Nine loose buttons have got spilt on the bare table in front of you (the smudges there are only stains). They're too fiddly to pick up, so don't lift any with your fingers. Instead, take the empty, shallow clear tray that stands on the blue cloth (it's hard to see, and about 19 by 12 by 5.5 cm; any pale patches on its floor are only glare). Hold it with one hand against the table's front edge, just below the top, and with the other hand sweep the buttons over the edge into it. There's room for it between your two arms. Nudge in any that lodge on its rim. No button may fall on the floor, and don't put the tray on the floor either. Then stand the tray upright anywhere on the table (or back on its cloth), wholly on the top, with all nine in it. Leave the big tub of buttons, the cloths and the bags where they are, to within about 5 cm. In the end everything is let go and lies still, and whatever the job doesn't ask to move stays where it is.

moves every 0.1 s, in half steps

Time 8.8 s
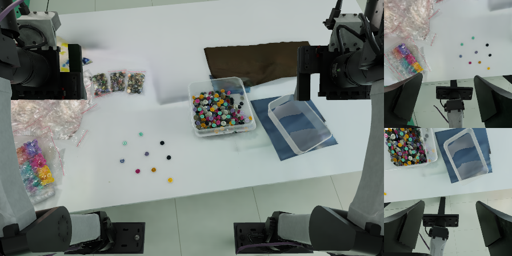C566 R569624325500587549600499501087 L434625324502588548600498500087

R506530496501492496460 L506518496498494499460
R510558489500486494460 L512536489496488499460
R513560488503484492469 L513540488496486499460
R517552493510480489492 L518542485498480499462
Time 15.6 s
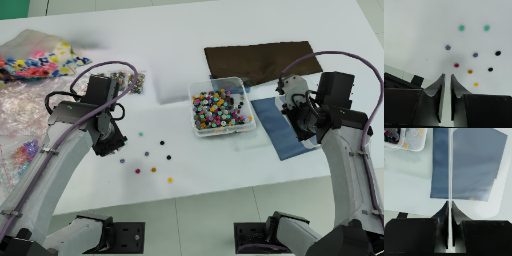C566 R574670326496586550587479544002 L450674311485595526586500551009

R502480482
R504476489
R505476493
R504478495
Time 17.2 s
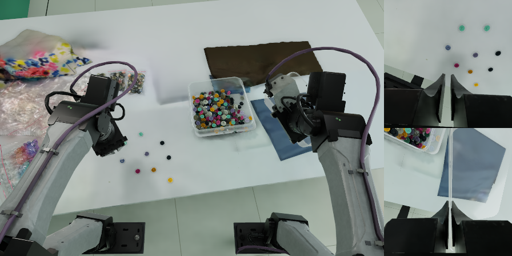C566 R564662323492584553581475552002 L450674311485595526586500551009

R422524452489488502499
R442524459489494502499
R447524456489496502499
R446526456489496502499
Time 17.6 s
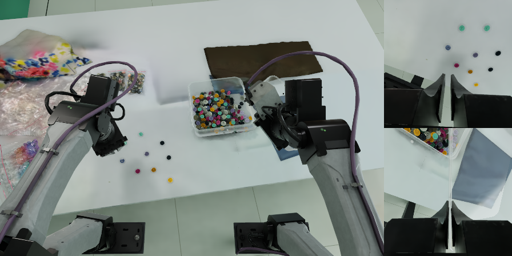C566 R553661318486584552576475560002 L450674311485595526586500551009

R431524448489490500499
R451524458489494500499
R456526457489494500499
R453528454488490498499
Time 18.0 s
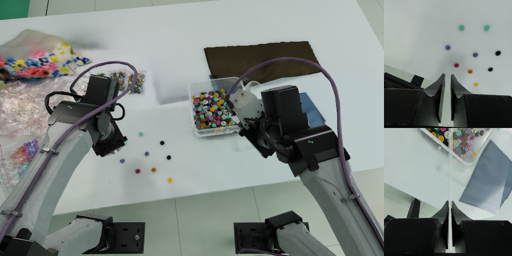C566 R542661313480584550569476568002 L450674311485595526586500551009

R434528445488482498499
R456526457490490499499
R462528457491492497499
R460528452491490497499
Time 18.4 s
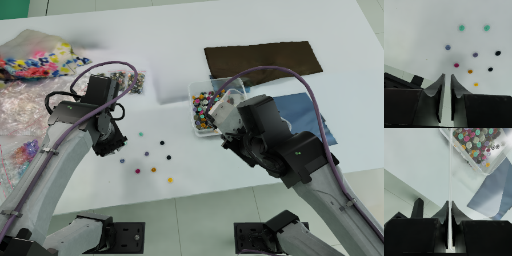C566 R533660308475585547561477576002 L450674311485595526586500551009

R442530442491480497499
R442532435491478497499
R449532434491480495499
R455532436494482494499
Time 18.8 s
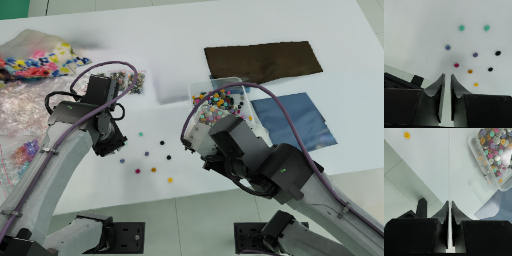C566 R521661299466585540546478586002 L450674311485595526586500551009

R460534433494482494499
R462536432494480494499
R468536434496482494499
R471536433496482494499
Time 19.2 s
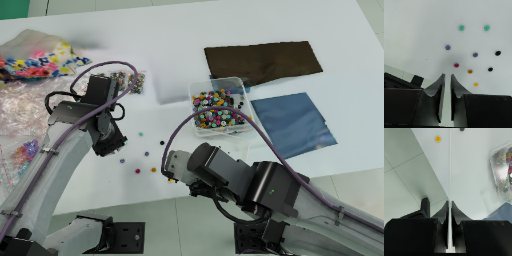C566 R511663286460586531527479594002 L450674311485595526586500551009

R474538429498480495499
R476536435497482497499
R479540431499484497499
R482540430501488498499
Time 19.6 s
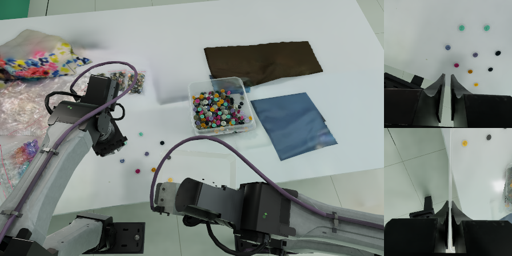C566 R507665275457587524513479597002 L450674311485595526586500551009

R481542426500488500499
R485544427499490502499 L503506499502494501500
R489546428499492502499 L503510497501488503500
R492548425501492503499 L503514497502484505500
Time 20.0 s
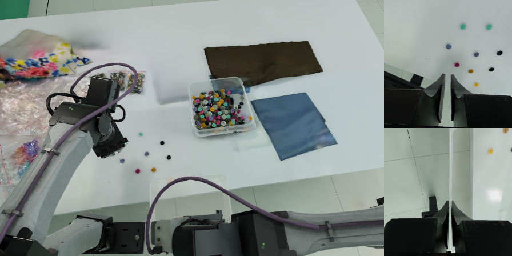C566 R505670259454587516496480598002 L451675310485596524585500553009

R493538453 L502508501502486505500
R492554463502504501499 L498514499503476510500
R492572468502504501499 L497522497504466512500
R495576465 L498524495504466514500
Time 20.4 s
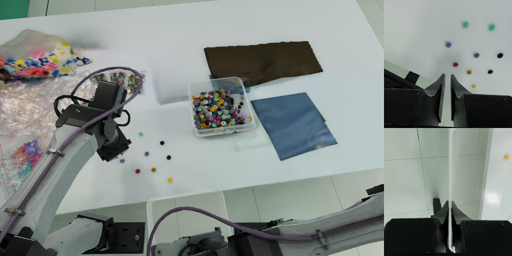C566 R505674252453587514491479597002 L452677309482596523581501559009

R494586475 L497530497503460516500
R486590491501508504499 L496532499505454517500
R490578499501510503499 L494530500503462516500
R491582501501508503499 L494530500505458517500
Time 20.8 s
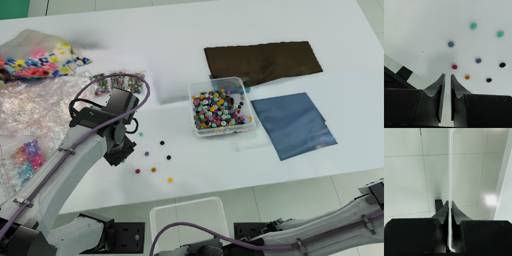C566 R506687248455588513489479597002 L453682307474595519568504573009

R485584499500506506499 L493530502506454519500
R491576501501506504499 L494528500505462517500
R495582502501506504499 L490530499502460518500
R489584500500506506499 L488528498504456518500
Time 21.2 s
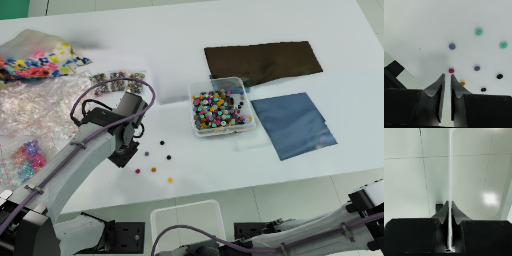C566 R505697248454588513489480597002 L454686307467593515554506584009

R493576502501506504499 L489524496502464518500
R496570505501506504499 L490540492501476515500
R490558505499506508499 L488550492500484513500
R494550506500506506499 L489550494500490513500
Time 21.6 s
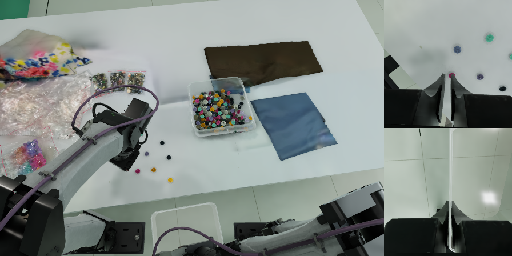C566 R504706248454588513489480597002 L453691305463592510544508590009

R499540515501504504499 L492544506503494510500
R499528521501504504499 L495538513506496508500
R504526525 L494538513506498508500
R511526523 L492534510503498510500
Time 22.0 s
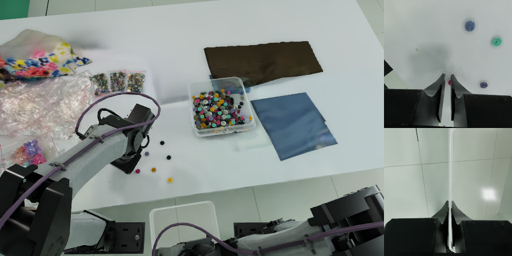C566 R502708250451586514492479598002 L453697305462592508541509591009

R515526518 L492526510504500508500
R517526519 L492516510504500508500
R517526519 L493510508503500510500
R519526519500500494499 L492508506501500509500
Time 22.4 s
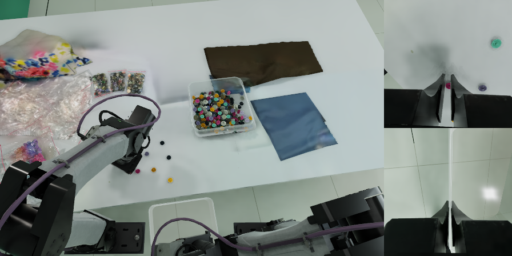C566 R501708252450585516493478597002 L454699306462592510541507591009

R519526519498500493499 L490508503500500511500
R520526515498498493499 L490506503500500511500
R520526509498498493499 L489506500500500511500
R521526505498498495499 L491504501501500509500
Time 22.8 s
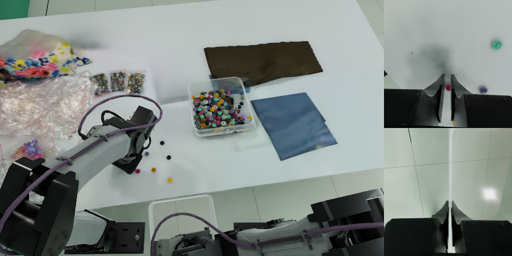C566 R501708254451586516493478597002 L453700306460591510541508591009

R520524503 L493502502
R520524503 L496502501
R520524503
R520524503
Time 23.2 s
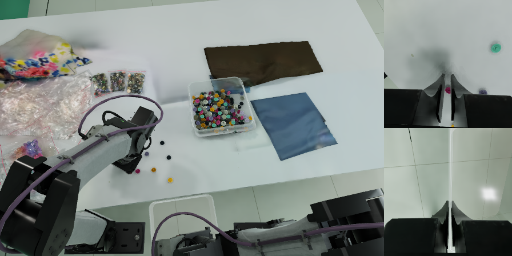C566 R502709254451586515492479597002 L452700306458590510541509591009

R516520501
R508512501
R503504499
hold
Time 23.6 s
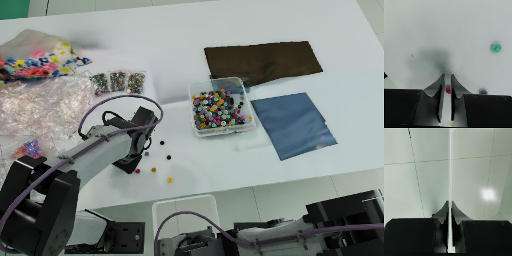C566 R503711255452587515492479598002 L452700306458590510541509591009

hold
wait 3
R501500504 L519504494493500483500
R499500508 L536510489488500468500
R499500510 L558510480489504471500
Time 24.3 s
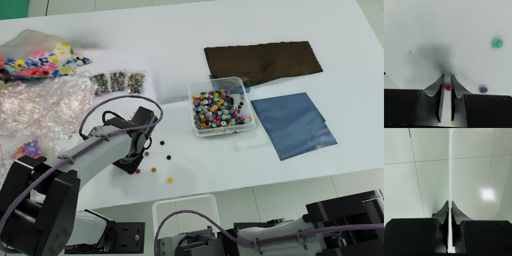C566 R503711255453587514492480598002 L454701306461592509541508591009

R499500510 L572506474493510477500
R499500510 L588504461493520483500
R499500510 L600504450493528483500
R500498511 L579504456493522485500
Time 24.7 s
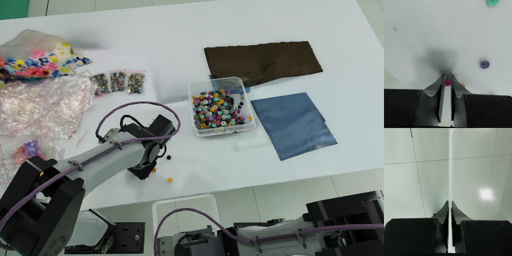C566 R503711255453587512492482598002 L466701302467593515555506583009

R500498511506500500499 L569504448491522488500
R500498511506500500499 L567504443491524490500
R500498511506500500499 L559504446491522490500
R500498511506500500499 L556504437488524492500
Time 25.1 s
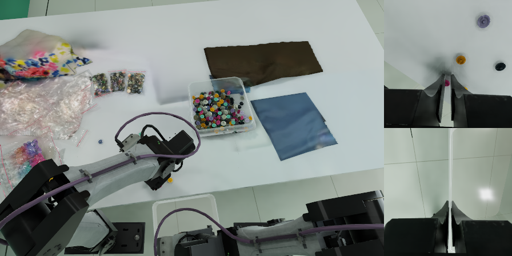C566 R503711255453587512492482598002 L476701296472594520567505574009

R500498511 L553504432489526494500
R500498511 L548502436489522494500
R499498508 L542502428489524496500
R499498508 L537502424489526496500
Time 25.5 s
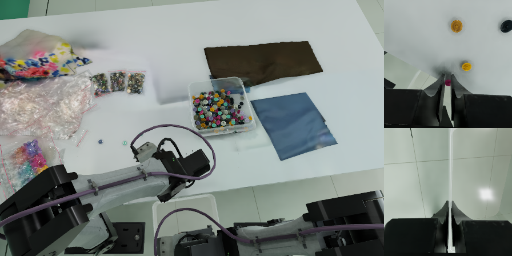C566 R503711255453587512492482598002 L483701288476594524577504563009

R501498509 L531502430490522499500
R499498508 L504500482502510505500
R501500509 L479496535516500510500
R499500508 L474492550521498512500
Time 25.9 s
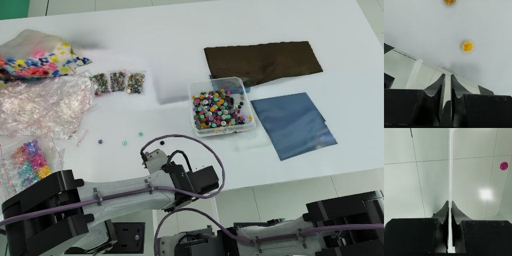C566 R503711255453587512492482598002 L487701283479594527584503554009

R499498508 L467488569529498514500
R499498508 L461482588536500517500
R499498508 L455478605541498521500
R499498508 L445476623547494523500
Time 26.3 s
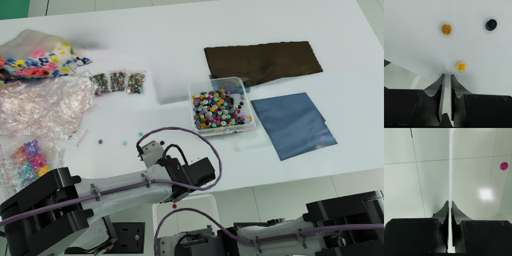C566 R503711255453587512492482598002 L483700293473588538582501557009

R499500508 L455478599536498519500
R499498508 L472486575520500509500
R499498508 L484496558506500500500
R499498508 L503508527488502487500
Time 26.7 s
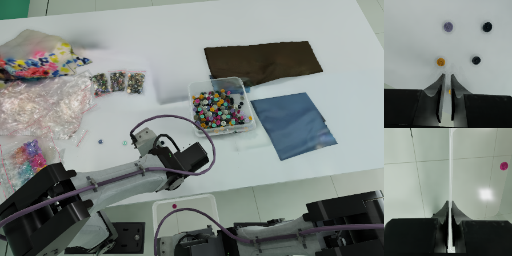C566 R503711255453587512492482598002 L478698303469583545580498560009

R499498508 L519516500474502476500
R499498508 L536520475466506469500
R499500508 L547518463464508469500
R499498508 L555512451475510474500
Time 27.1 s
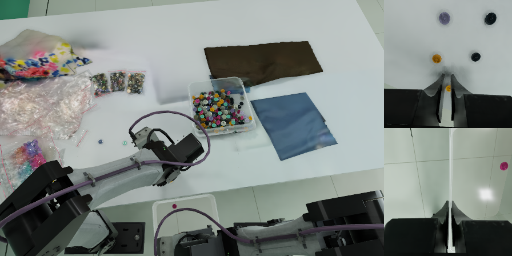C566 R503711255453587512492482598002 L481701301478591535580497560009

R499498508 L558506444483510481500
R499498508 L565502429489514483500
R499500508 L570504414488516485500
R499498508 L552504431488508487500
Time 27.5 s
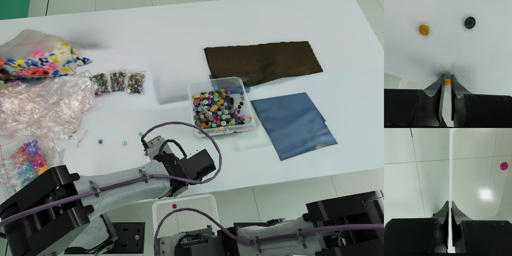C566 R503711255453587512492482598002 L489701294485592536585494552009

R499498508 L540504427487508489500
R499500508 L536504421486508491500
R499498508 L529504428487508494500
R499498508 L498500476496498501500
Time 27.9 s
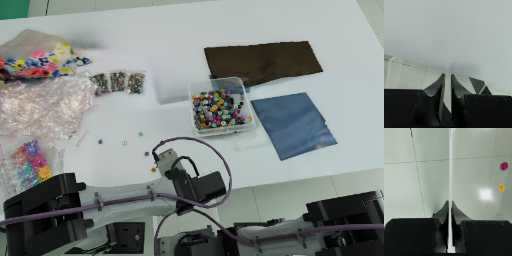C566 R503711255453587512492482598002 L497701283493593536589490544009

R499498508 L467496529509486512500
R499498508 L451492557517482517500
R499498508 L437488571521480520500
R499498508 L429486577522480522500
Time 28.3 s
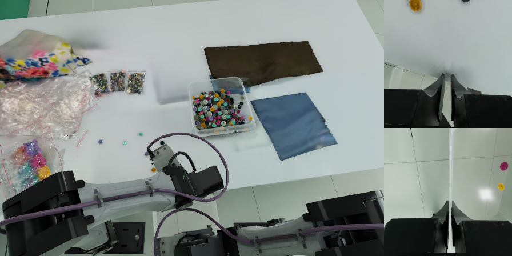C566 R503711255453587512491482598002 L493700290487590541585490551009

R499500508 L419484582522480527500
R499498508 L433486557517488525500
R499498508 L430486550512488525500
R499498508 L422486547508486526500
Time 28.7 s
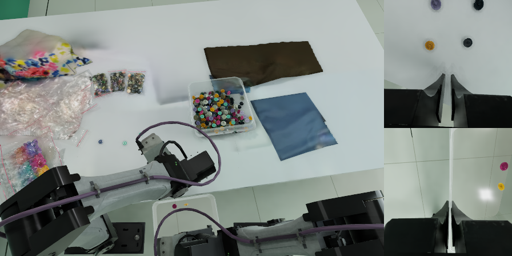C566 R503711255453587512491482598002 L485699300475585547580491559009

R499498508 L418488546506484525500
R499498508 L412490539498482525500
R499498508 L408492532492480523500
R499498508 L412500527487478512500
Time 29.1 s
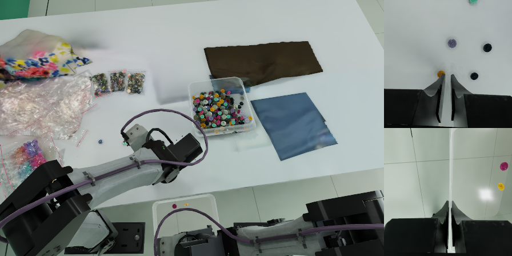C566 R503711255453587512491482598002 L473698308463582544571495570009

R499498508 L425504521482478504500
R499498508 L456512506477482488500
R499498508 L488518492469486472500
R499498508 L524518479469494466500
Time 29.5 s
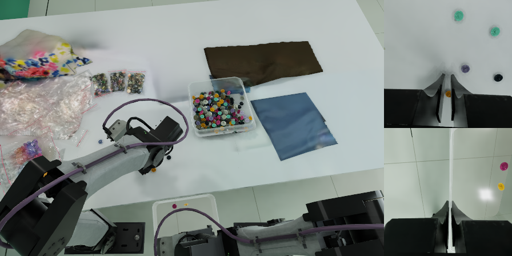C566 R503711255453587512491482598002 L464700310461587530561500579009

R499498508 L548516472475502464500
R499498508 L563510465483508471500
R499498508 L570504463491510478500
R499498508 L588504448490520480500
